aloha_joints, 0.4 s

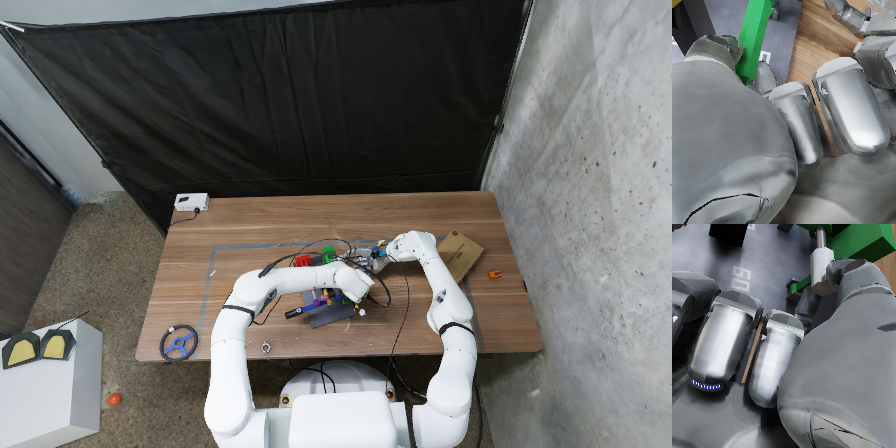R joints 4 -27 -55 -46 89 -66 -1, 634 -38 107, 5 100 -8, 6 7 100, 12, tips -37 -153 228, -37 -174 230, -13 -144 130, 6 -146 130, 25 -150 123. L joints -30 9 105 -87 54 -39 -55, 536 -9 105, 69 59 -42, 18 -70 -69, 14, tips -33 150 233, -34 172 232, -12 143 138, 9 144 134, 28 149 125. Camera -86 2 1391, 56 -1 -83, -4 -100 -2
[-0.524, 0.165, 1.830, -1.521, 0.940, -0.689, -0.967, 0.14, -0.033, 0.150, 0.233, -0.034, 0.172, 0.232, -0.012, 0.143, 0.138, 0.009, 0.144, 0.134, 0.028, 0.149, 0.125, 0.064, -0.466, -0.961, -0.809, 1.545, -1.150, -0.011, 0.13, -0.037, -0.153, 0.228, -0.037, -0.174, 0.230, -0.013, -0.144, 0.130, 0.006, -0.146, 0.130, 0.025, -0.150, 0.123]

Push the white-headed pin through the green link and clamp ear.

[-0.524, 0.164, 1.829, -1.522, 0.940, -0.689, -0.967, 0.00, -0.033, 0.150, 0.233, -0.034, 0.172, 0.232, -0.012, 0.143, 0.138, 0.009, 0.144, 0.134, 0.028, 0.149, 0.125, 0.067, -0.458, -0.967, -0.801, 1.542, -1.150, 0.000, 0.00, -0.038, -0.153, 0.229, -0.037, -0.174, 0.230, -0.013, -0.144, 0.130, 0.006, -0.146, 0.130, 0.025, -0.150, 0.123]
